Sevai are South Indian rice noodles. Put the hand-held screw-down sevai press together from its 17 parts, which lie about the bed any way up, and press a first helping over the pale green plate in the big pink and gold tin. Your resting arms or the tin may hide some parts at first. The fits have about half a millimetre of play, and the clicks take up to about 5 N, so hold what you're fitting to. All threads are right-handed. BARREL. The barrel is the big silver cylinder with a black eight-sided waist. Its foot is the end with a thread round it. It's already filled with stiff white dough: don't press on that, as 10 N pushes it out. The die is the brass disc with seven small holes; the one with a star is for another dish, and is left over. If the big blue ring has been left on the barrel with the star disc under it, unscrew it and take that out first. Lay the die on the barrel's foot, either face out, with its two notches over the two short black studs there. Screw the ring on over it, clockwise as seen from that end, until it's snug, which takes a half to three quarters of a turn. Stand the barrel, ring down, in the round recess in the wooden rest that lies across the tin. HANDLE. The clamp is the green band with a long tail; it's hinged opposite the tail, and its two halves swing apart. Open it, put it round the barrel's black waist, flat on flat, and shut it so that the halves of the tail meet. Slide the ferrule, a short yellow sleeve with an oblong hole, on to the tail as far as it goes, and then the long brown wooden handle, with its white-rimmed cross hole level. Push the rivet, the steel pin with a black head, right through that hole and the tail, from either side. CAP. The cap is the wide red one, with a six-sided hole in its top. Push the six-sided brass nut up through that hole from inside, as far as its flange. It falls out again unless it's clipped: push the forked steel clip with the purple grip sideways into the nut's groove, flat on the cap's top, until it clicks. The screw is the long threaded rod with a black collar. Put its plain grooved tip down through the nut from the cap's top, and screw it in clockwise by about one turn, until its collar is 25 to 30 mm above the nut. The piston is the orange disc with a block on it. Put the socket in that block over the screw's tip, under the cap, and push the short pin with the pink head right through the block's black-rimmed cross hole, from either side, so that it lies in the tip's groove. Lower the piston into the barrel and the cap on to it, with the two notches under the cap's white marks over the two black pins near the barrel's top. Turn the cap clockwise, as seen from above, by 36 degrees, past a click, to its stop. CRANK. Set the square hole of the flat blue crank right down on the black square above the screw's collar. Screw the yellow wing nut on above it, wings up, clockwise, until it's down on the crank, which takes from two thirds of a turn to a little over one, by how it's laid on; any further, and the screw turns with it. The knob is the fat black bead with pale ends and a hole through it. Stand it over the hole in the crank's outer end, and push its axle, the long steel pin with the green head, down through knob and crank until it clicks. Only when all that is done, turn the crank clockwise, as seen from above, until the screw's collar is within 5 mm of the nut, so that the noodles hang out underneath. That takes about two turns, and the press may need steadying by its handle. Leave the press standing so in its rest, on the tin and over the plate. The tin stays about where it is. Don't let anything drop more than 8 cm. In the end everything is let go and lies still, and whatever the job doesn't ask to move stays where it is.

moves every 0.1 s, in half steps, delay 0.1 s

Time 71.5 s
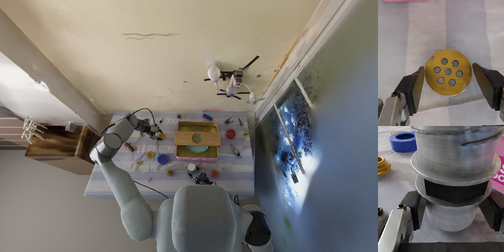C564 R496815319436534568573500568056e588762192 L445810374552585502502502400055e399685304

L546412417514498499490
L557426393514498497490
L562444382516496497490
L566456376512498497490
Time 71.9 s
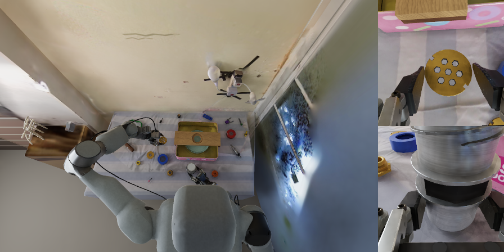C564 R496815319436534568573500568056e588762192 L450798360551585514505513401055e388670291

L572460374510500497490
L586464387502504496490e468492440
L595468394492506495490e488494475
L604470411486510497490
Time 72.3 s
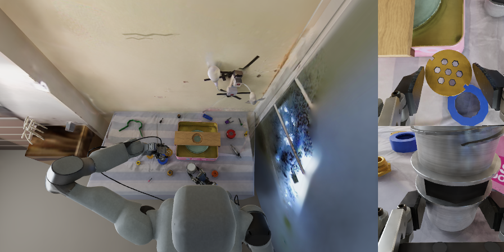C564 R496815319436534568573500568056e588762192 L464792337551584517506517402055e380665277

L606474413480512497490
L597484422482514497490
L585494427482512499490
L555512453488508499490
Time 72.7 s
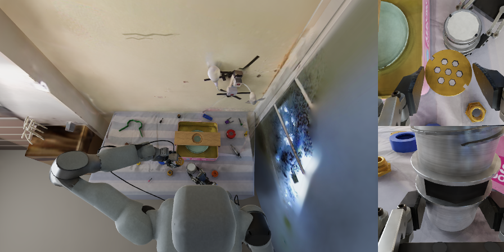C564 R496815319436534568573500568056e588762192 L485787319553585501499502400055e385663283

L532526476494506498490
L513522489
L506506498
L504498502
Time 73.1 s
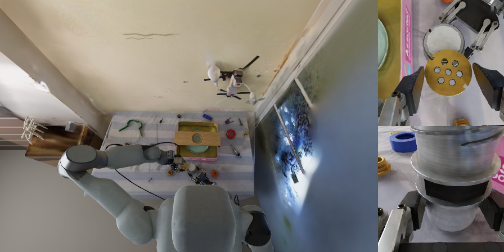C564 R496815319436534568573500568056e588762192 L488791316553585498496500400055e389664289

L504498502
hold
hold
hold
hold
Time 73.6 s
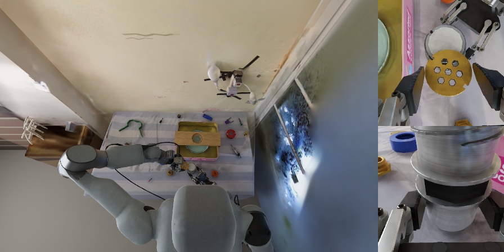C564 R496815319436534568573500568056e588762192 L489791316553584498496500400055e389664289

hold
L514502499
L528502498
L532502496500498500490
L530502496
L524502496
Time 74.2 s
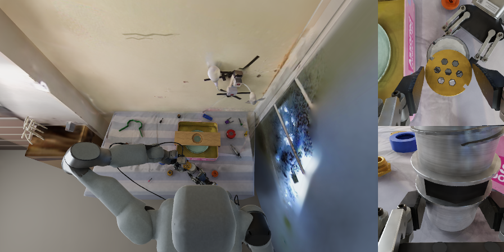C564 R496815319436534568573500568056e588762192 L494791316554584499497500400055e392665293

L518502497
L514502497
L512506497
L510510497
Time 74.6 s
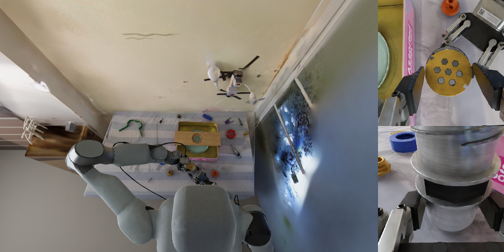C564 R496815319436534568573500568056e588762192 L498791316554584499497500400055e394665295

L510512499
L506508500
L502504500
hold
